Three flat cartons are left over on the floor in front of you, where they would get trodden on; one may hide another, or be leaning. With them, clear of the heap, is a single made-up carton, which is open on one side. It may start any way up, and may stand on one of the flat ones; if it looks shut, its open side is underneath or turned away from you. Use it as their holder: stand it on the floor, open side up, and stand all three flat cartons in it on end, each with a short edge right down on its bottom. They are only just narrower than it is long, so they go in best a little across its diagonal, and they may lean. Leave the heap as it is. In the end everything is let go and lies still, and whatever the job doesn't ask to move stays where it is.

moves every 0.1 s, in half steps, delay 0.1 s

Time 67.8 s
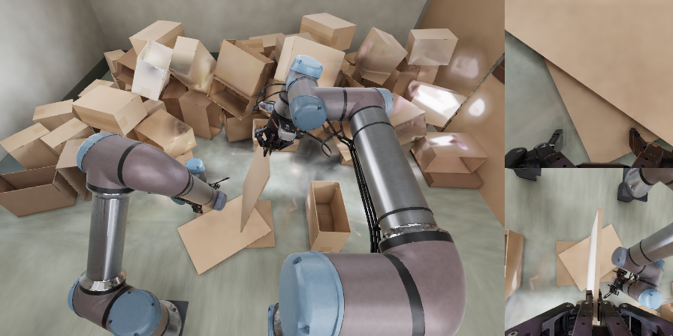C548 R513646396475597501403475496007 L435769419499600500461499408088

R706440539501476473494
R726432526497474472494
R735428510493472473494
R751420495489470473494
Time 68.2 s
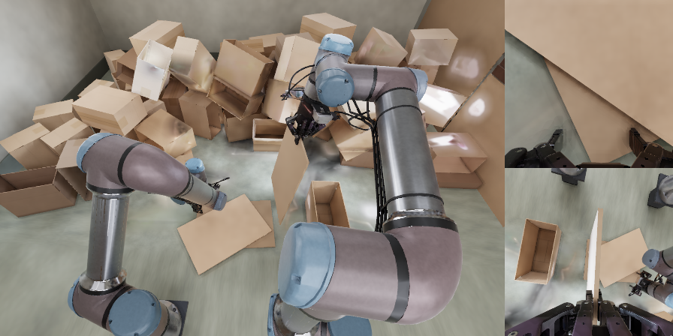C548 R540638401487599499402487486007 L435769419499600500461499408088

R699436490490476479494
R689438479489476482494
R662446474489478484494
R630456475490482488494
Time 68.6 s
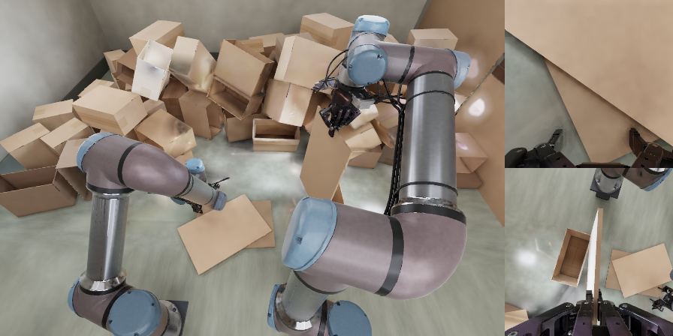C548 R565630400497600494403495476007 L435769419499600500461499408088

R592470480492488491494
R554480486495492495494
R529490493
R515494495
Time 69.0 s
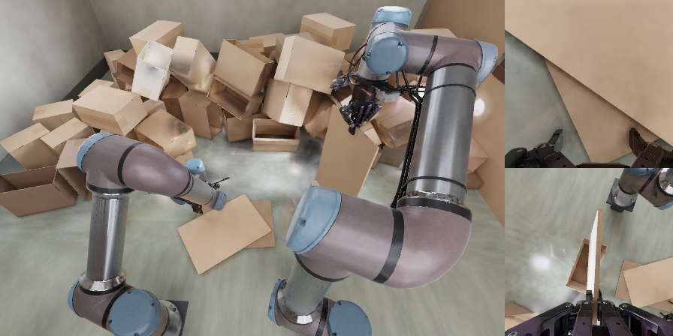C548 R576626397501600491404498471007 L435769419499600500461499408088

R508498497
R504498497
hold
hold
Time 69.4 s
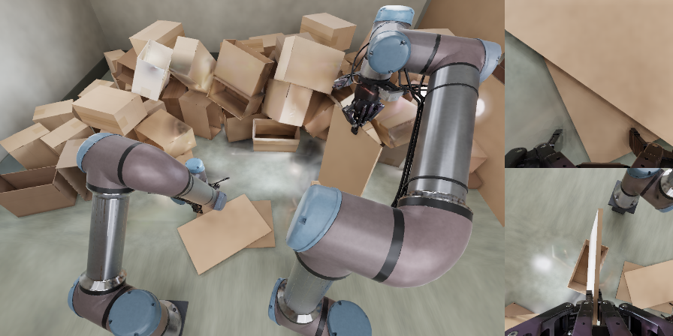C548 R577626397501600491405498470007 L435769419499600500461499408088

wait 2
R496510499 L500488500
R491522497502502498494 L500478500
R489532496 L500466498
R489540496 L500456498
R492544499 L496458489500496500500
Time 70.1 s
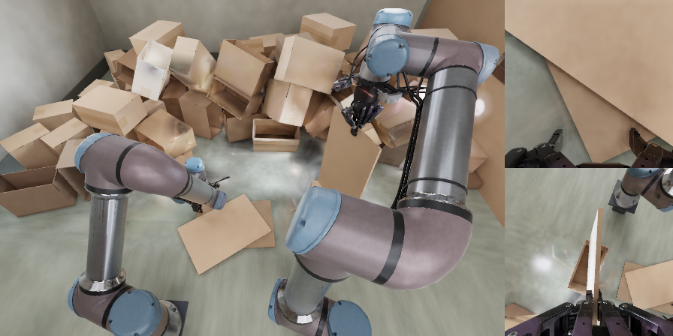C548 R576628397501600491404499471007 L435767419499600500461499408088

R496546503 L495460481500492500500
R497546509 L493464473500488500500
R500544514 L493466469500484500500
R500546510 L492468465500484500500
